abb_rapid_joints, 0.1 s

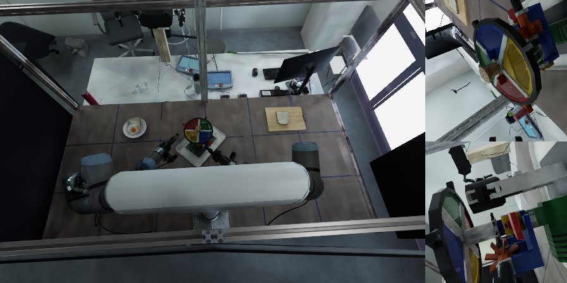R joints 11 -65 101 -177 -55 294, 417 -29 166, 67 74 1, -20 20 -96, 20. L joints -24 -94 -127 -142 -61 84, 457 198 366, 78 -47 -41, -5 61 -79, 22. Camera -192 -6 1651, 42 -3 -91, -7 -100 0
T_ROB_R: MoveAbsJ [11.4,-64.7,101.5,-177.3,-55.3,293.6], vmax, fine, tool0;
T_ROB_R: g_MoveTo 19.6;
T_ROB_L: MoveAbsJ [-24.1,-94.5,-126.9,-142.2,-61.1,83.7], vmax, fine, tool0;
T_ROB_L: g_MoveTo 22.1;

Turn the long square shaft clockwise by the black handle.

T_ROB_R: MoveAbsJ [11.3,-64.7,101.5,-177.5,-55.1,331.1], vmax, fine, tool0;
T_ROB_R: g_MoveTo 0.4;
T_ROB_L: g_MoveTo 21.5;
